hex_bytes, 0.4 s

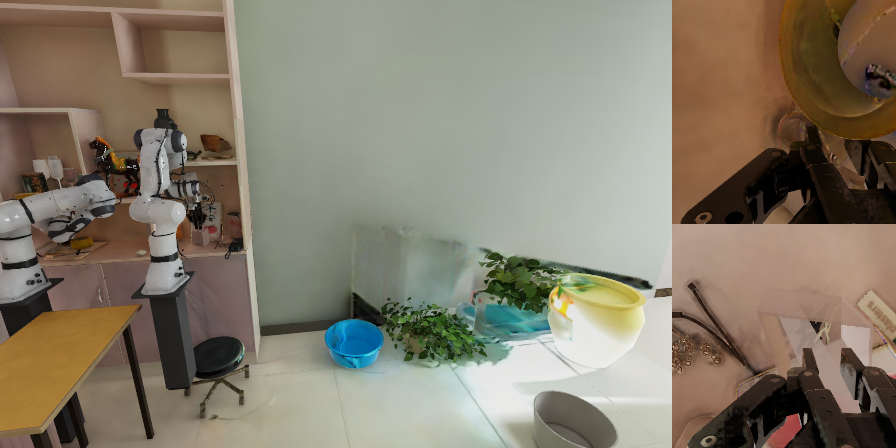R -853 597 1897, 2 100 5, -96 1 26, 25. L -1623 663 1845, -19 67 72, 16 74 -65, 25. Camera 711, 0 29 96, 100 0 0

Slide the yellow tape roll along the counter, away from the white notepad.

800800800800800800B77A3B7E98338038E78C4B56
